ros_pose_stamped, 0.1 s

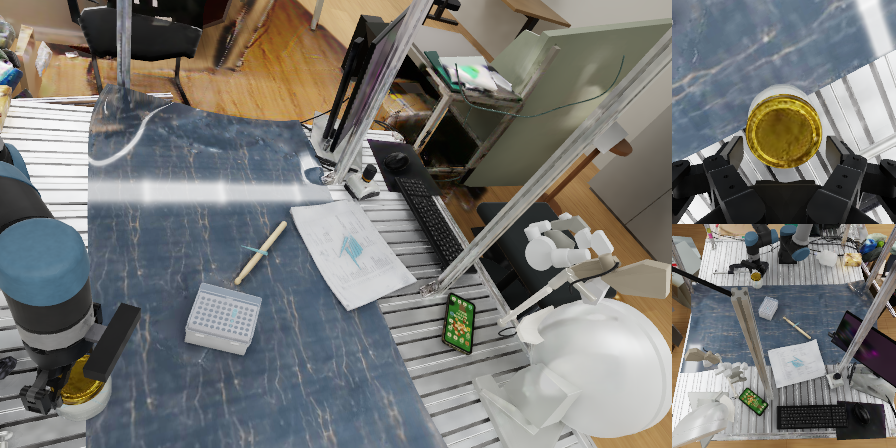R 255 -217 100, 0 0 -100, -45 -89 0, 74. Camera 325 -508 782, 46 56 -69, 89 -31 34
pose: {position: {x: 0.2551, y: -0.2165, z: 0.1000}, orientation: {x: 0.973, y: -0.231, z: -0.001, w: 0.002}}
gripper: {position: 0.0736}

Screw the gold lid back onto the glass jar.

pose: {position: {x: 0.2563, y: -0.2132, z: 0.0943}, orientation: {x: 0.933, y: -0.359, z: -0.002, w: 0.002}}
gripper: {position: 0.0809}
